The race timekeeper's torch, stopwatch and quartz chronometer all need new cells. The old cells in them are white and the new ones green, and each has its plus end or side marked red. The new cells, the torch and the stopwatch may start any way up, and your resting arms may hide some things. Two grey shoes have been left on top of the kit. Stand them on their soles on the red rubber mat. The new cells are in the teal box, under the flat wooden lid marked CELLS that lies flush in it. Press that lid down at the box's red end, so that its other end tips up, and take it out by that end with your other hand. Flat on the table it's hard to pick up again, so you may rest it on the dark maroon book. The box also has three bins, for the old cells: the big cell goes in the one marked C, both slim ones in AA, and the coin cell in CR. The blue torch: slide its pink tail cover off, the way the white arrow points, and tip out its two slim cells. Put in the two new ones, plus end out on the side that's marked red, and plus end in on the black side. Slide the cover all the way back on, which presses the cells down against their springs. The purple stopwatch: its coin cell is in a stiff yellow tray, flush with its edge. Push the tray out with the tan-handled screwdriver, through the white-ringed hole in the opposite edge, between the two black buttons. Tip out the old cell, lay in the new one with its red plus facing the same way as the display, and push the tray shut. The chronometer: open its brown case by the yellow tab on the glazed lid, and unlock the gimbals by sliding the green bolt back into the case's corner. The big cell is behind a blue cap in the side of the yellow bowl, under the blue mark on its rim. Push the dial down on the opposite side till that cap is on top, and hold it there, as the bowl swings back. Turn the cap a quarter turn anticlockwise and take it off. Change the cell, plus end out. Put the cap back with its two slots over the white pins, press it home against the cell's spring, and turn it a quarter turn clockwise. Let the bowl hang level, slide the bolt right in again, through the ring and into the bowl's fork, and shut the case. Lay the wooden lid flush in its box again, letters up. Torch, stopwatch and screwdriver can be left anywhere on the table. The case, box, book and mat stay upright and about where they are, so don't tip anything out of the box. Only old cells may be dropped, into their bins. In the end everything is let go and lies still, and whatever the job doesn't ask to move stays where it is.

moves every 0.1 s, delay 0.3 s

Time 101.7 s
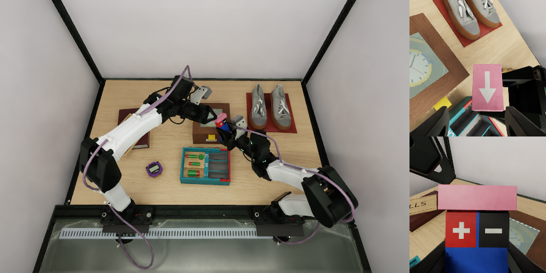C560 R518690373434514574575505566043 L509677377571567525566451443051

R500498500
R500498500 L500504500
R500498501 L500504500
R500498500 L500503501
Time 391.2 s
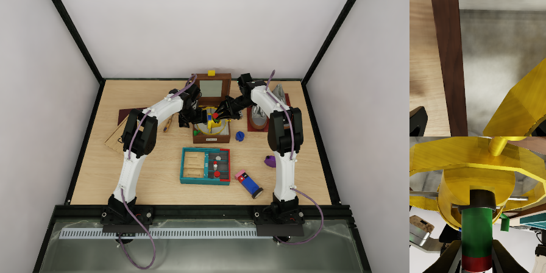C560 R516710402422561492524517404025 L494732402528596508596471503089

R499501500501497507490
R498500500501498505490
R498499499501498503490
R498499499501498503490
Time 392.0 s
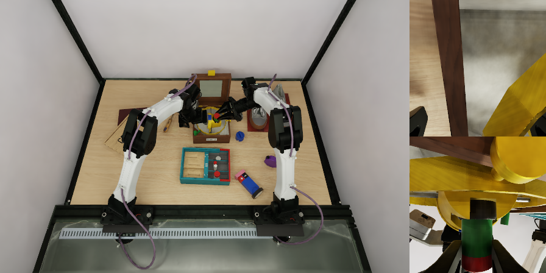C560 R517712402415551488524519405025 L494732402528596508596471503089

R498497499
R498497499
R498497500
R499497500
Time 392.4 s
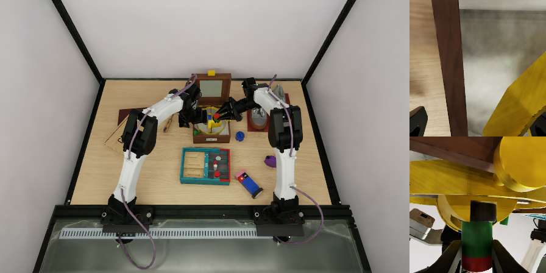C560 R517712402414550488525520405025 L494732402528596508596471503089

R499497500
R499497500
R499497500
R500497501
R500497501
R500497501
R499497501
R500497501
R500498501
R500498501
R499498501
hold
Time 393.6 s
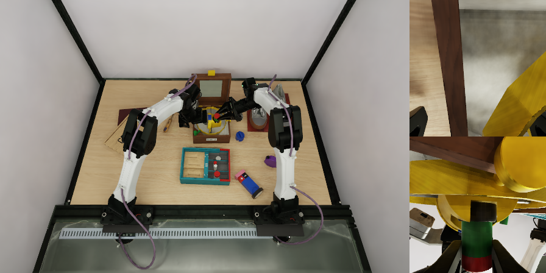C560 R517712402414550488525520405025 L494732402528596508596471503089

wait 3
R500500500500501500514
R500500500500501500511
R500500500500500500511
hold
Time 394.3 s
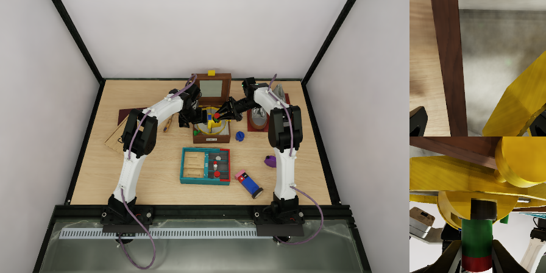C560 R517711402414550488525520405025 L494732402528596508596471503089

R502502499
R502502499
R514483498501499498500
R526464496502498497500
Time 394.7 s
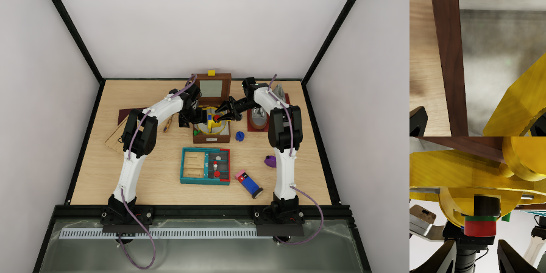C560 R516711402413548488524520405036 L494732402528596508596471503089

R529467493507492494492
R530480490510488490492
R524502483511483486494
R518518480510480483500
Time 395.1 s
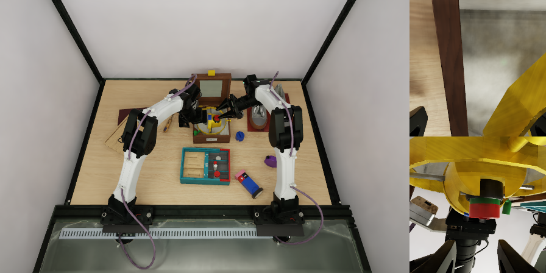C560 R520702404413549489526525407034 L494732402528596508596471503089

R517527481511479482500
R517528483512478482500
R517525483513477482500
R516522486515477482500
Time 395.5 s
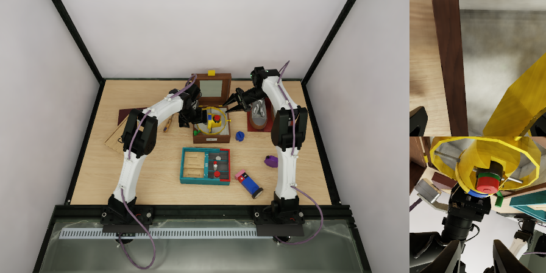C560 R526700403420559486540534415028 L494732402528596508596471503089

R517522486515477482500
R517523487515477482500
R518521487515477482500
R519520486515477482500
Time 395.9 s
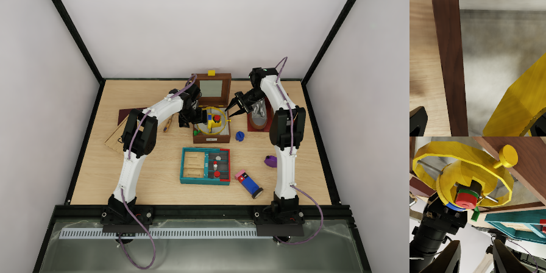C560 R528704400432571481560539430028 L494732402528596508596471503089

R520518486516477482500
R520513488518476482500
R520507492521476483500
R519505494522476483500
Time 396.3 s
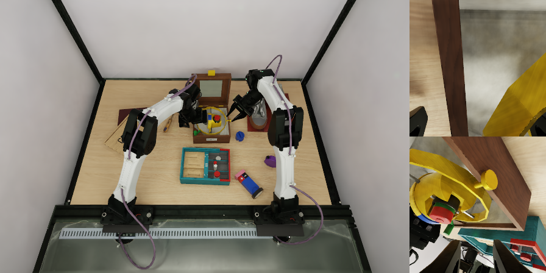C560 R532712396448582478578536450028 L494732402528596508596471503089

R520507494522476483500
R520509496521477483500
R520510497521477483500
R520509499522477483500
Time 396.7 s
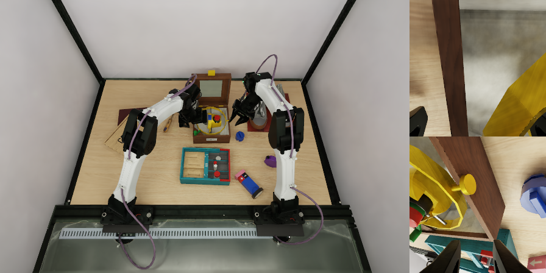C560 R534713393460590482589534470028 L494732402528596508596471503089

R520509500522477483500
R520507501523477483500
R516503504518483486500
R515503505517484487500
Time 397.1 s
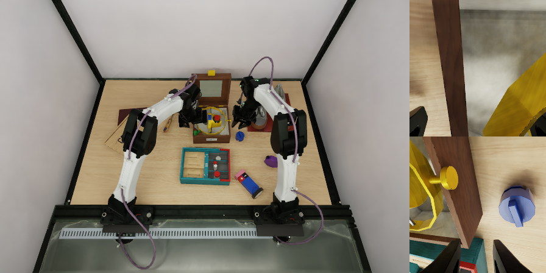C560 R538717389474596489596525493028 L494732402528596508596471503089

R514503506516485488500
R515505502515485487500
R515503501515485487500
R514502503516485487500
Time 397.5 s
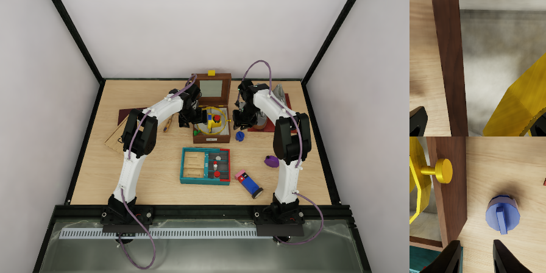C560 R540719389483598499598517510028 L494732402528596508596471503089

R515502503516485488500
R513501504514488489500
R511498506511492491500
R509496507509495493500
